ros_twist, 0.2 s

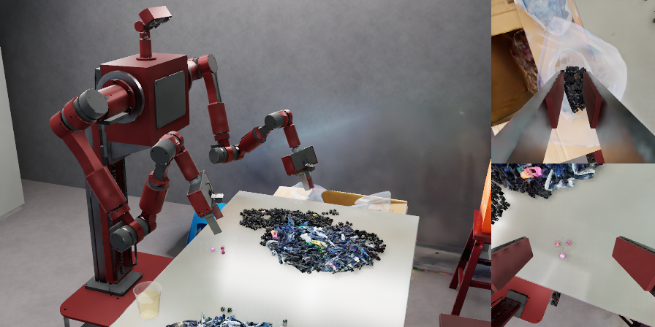R 399 -319 118, 39 15 -91, 34 -94 -1, 92. L 556 237 42, 39 -14 -91, -33 -94 0, 20. Camera 983 -1680 849, -32 88 -34, 94 34 0

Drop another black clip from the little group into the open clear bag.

right_twist: {linear: {x: 0.000, y: 0.000, z: 0.000}, angular: {x: 0.00, y: 0.00, z: 0.00}}
right_gripper: {position: 0.091}
left_twist: {linear: {x: 0.063, y: -0.131, z: 0.154}, angular: {x: 0.00, y: -0.12, z: 0.76}}
left_gripper: {position: 0.018}
